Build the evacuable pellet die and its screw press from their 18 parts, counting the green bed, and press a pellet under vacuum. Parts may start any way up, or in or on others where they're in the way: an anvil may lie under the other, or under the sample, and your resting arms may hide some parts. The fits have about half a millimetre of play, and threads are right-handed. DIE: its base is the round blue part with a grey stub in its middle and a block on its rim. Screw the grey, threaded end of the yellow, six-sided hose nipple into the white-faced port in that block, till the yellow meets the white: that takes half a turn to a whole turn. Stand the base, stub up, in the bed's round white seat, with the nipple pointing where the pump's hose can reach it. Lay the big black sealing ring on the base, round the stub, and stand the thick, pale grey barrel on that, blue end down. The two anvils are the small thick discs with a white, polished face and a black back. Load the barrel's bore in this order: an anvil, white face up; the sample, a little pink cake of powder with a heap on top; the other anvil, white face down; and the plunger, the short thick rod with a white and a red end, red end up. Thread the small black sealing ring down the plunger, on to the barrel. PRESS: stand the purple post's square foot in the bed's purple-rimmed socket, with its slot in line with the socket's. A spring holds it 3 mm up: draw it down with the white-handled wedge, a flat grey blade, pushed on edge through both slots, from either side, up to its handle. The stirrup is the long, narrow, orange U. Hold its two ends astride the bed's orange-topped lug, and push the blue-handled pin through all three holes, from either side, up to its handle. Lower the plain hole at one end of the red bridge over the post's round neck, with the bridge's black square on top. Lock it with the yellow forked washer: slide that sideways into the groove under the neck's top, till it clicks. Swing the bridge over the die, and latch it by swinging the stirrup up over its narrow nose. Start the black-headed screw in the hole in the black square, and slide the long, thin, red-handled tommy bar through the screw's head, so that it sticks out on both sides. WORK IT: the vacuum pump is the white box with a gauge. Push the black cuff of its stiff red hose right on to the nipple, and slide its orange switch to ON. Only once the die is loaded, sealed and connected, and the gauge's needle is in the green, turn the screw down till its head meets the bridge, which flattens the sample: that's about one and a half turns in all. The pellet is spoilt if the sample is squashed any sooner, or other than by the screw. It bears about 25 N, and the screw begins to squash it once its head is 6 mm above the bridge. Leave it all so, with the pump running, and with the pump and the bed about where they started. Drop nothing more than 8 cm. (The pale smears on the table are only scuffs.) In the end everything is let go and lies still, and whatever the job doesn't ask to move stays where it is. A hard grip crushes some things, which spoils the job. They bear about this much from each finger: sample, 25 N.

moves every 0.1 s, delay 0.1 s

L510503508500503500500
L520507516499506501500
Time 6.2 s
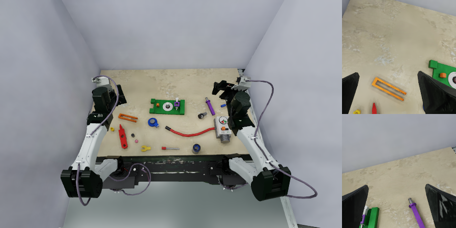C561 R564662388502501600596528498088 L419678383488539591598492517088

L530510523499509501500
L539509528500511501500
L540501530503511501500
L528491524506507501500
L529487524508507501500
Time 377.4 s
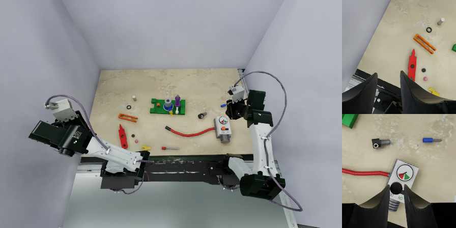C561 R571686358474569568592498538019 L399654327466554577592500540034

R503505489499503501490
R504506489498503502490
R504506489498503502490
R503506490498502502490
R500506492
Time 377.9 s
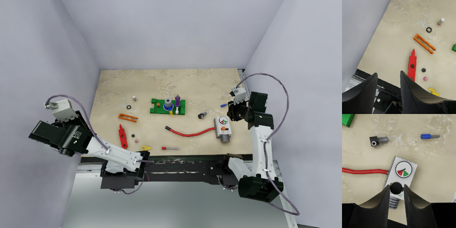C561 R573686357476569568594498535019 L399654327466554577592500540034

R499505493
R499505493
R499505493
R499505493
R499505493
R499505493
R500504494
R500501497
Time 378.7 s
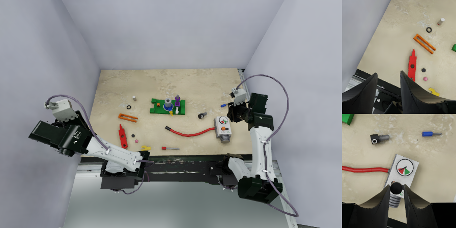C561 R572687355475569567593499536019 L399654327466554577592500540034

hold
hold
hold
R493507511499503504490 L500502505501500494500
R487513522498507507490 L501504510501501488500
R479519531498510511490 L501506513501501483500
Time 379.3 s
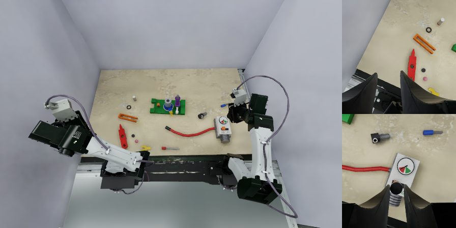C561 R571689356473570567594502535019 L400654328469554578592497538034

R475519537499513513490 L499507514501500481500
R476517541500517513490 L498507513500498481500
R485507534503515509490 L500504509500497487500
R483504534504516510490 L502503510500498487500
R479506533504516511490 L503503511499497486500
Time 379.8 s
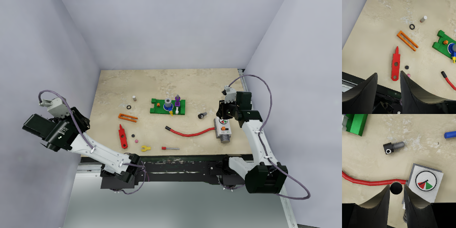C561 R561698365470570565595518525019 L400657333484559579590476536034

R471511534502517513490 L503505514498498483500
R478508528502514510490 L502504511498498488500
R477507527503515512490 L501504511498497487500
R475505527504516513490 L502504512497496487500
R467509527503516515490 L506505514497497485500
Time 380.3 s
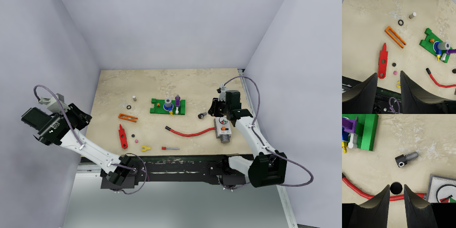C561 R550703371468568566594531514019 L401659338496563578584460536034

R462511525502516516490 L507506517495497483500
R461510524502517518490 L507507518494497482500
R463506522504517517490 L506507517494497483500
R462504520504517519490 L508507517493496483500
R460504518504518520490 L510507518492496483500
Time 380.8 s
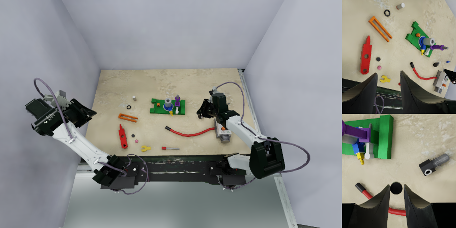C561 R535712374464565566588548501019 L405662345512567573574445539034

R464502517504517519490 L511506517492496485500
R463501514503517520490 L512507519491496485500
R462499512503517522490 L514508519489495484500
R467497511503516520490 L513507517490496486500
R465498506502515522490 L515509519488495486500
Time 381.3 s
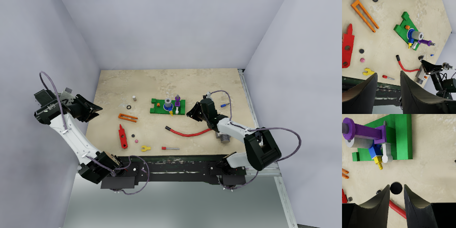C561 R519718373459561568576564489019 L411665352527571565561435545034

R464497504502516523490 L517510520487495485500
R470495504502515520490 L515508517489495488500
R468495500501515522490 L518511518486495487500
R467493499501516525490 L522512519484494487500
R475492501502514521490 L519510515487495490500
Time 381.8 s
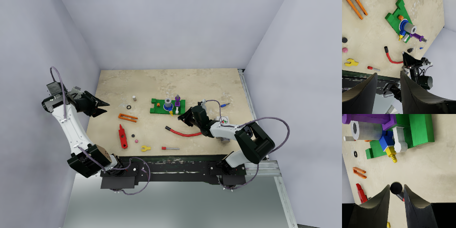C561 R507721368454555570559578478019 L418670359539574554548433557034

R475492497500513522490 L522513516484495490500
R477488497500514524490 L524514517482494490500
R481486500502512520490 L521512513485495492500
R483490498501511518490 L525515514483495492500
R487488501501511517490 L526516512482493493500
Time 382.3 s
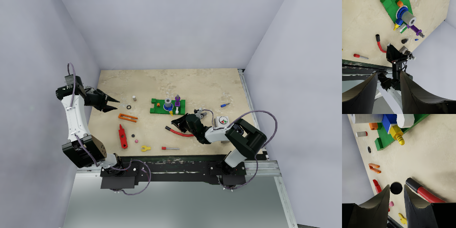C561 R498723362449550570542586470019 L427675365549577541538439569034

R491487503502510514490 L524514510484494495500
R492489501501509513490 L529518510481495495500
R494489502501509511490 L529520510480494495500
R495491503501508510490 L526518508481494497500
R495493502501507508490 L530520507480494498500
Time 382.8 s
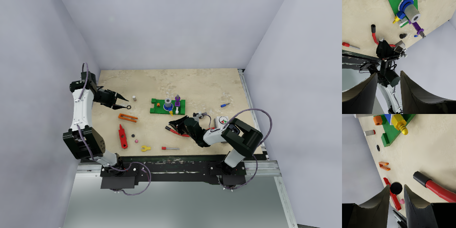C561 R495722360447545571530589466019 L439681369555580524532453582034

R497493503502507508490 L531520505480493499500
R498493503502506507490 L529518504482494499500
R498493503502506506490 L532521503480494500500
R498492504502506506490 L532523501479494502500
R498492504503506505490 L531523500480494503500
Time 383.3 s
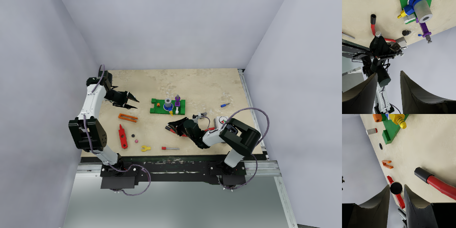C561 R494722359446544571525590463019 L452689371557582508528471591034

R498493504503506505490 L533524497480494504500
R499495504502506504490 L533524495480493505500
R499495504502505504490 L532524494480493506500
R500494505502505504490 L533527491479494507500
R501494505503505503490 L532528489479494509500
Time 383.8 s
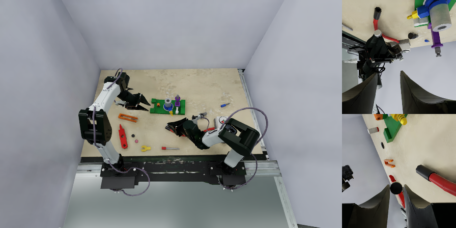C561 R493722358445543572522590463019 L466698370555583492527492596034

R501495505503505503490 L531527489481494509500
R501495505503505503490 L531526486482494510500
R500495505503505502490 L527525486483494511500
R500494505503505502490 L519520488486494510500
R500494505503505502490 L514519488488495509500
